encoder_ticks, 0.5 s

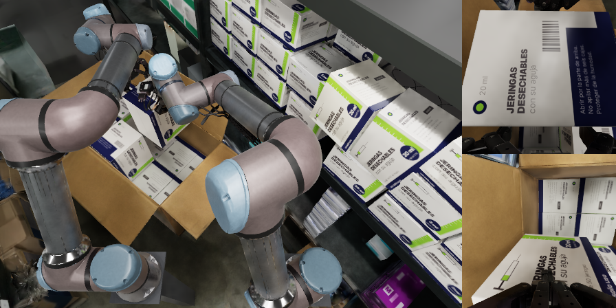R joints 120 -65 86 -132 -92 -23, 572 206 198, 33 16 -93, -78 61 -17, 1. L joints 90 -56 64 -85 -106 -50, 669 335 189, -21 -26 -94, -79 61 0, 88. Camera -114 -37 990, 52 1 -85, 1 -100 0
3418,1313,3025,544,1004,1787,1,3067,1415,2775,1076,847,1477,88

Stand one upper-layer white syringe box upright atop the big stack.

3414,1268,3023,579,1000,1772,0,3053,1371,2781,1100,832,1458,88
